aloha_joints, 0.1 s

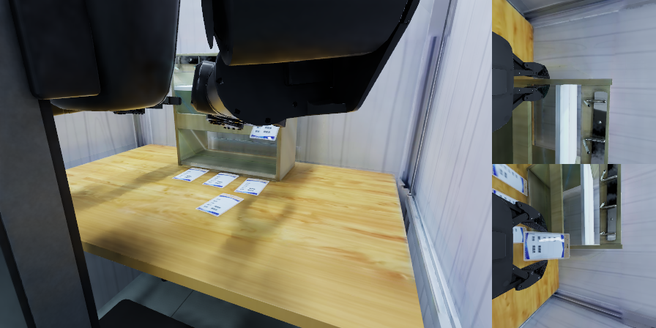R joints 50 -35 16 -145 -17 6 -38, 322 -202 204, 95 -3 -31, -4 -100 -1, 73. L joints 29 21 -15 -135 12 12 26, 434 179 238, 99 -1 -12, -1 -100 0, 13. Camera -373 -448 329, 87 39 -31, 41 -91 0
[0.512, 0.375, -0.256, -2.358, 0.214, 0.218, 0.451, 0.14, 0.875, -0.607, 0.272, -2.533, -0.294, 0.112, -0.657, 0.79]

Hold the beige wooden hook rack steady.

[0.512, 0.375, -0.256, -2.357, 0.214, 0.217, 0.452, 0.00, 0.898, -0.579, 0.309, -2.500, -0.149, -0.041, -0.620, 0.36]
